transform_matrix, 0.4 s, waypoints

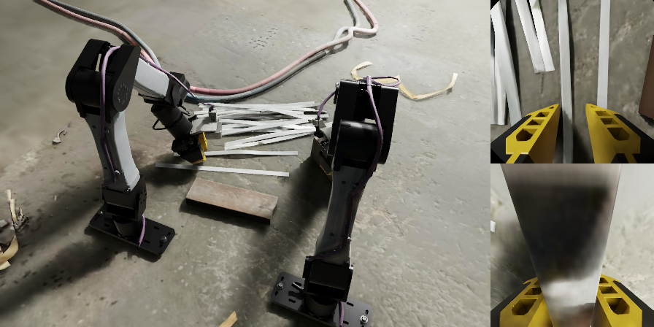R 350 -162 35, -1 5 -100, 75 -66 -4, 30. L 278 189 15, 15 -46 -88, -92 -38 4, 36. Camera -387 -235 841, 61 27 -74, 40 -92 -1
right matrix: 0.660 0.752 -0.005 0.350 0.751 -0.659 0.047 -0.162 0.032 -0.035 -0.999 0.035; gripper: 0.030
left matrix: 0.349 -0.924 0.154 0.278 -0.804 -0.380 -0.457 0.189 0.481 0.035 -0.876 0.015; gripper: 0.036

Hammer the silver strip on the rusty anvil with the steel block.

right gripper: 0.000
left matrix: 0.354 -0.919 0.175 0.284 -0.805 -0.394 -0.444 0.190 0.476 0.016 -0.879 0.007
